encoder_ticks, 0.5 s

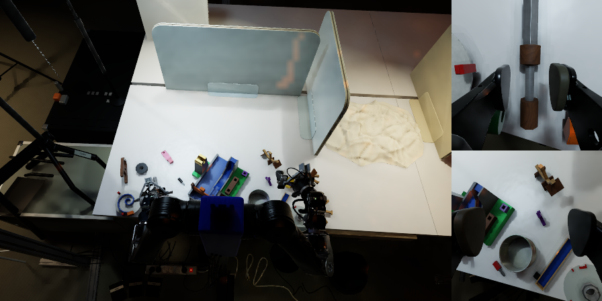R joints -23 37 25 116 64 6 -48, 266 -263 242, 76 30 -58, 11 -94 -33, 84. L joints 13 -26 -5 87 -31 9 42, 227 320 53, 48 15 -86, 29 -96 0, 41. Camera -200 -13 1278, 48 1 -88, 4 -100 1
1788,2473,2338,3364,2771,2115,1507,84,2201,1757,1994,3035,1691,2155,2525,41

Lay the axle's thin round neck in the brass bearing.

1788,2473,2338,3364,2771,2115,1507,84,2132,1776,2020,2893,1703,2115,2452,40
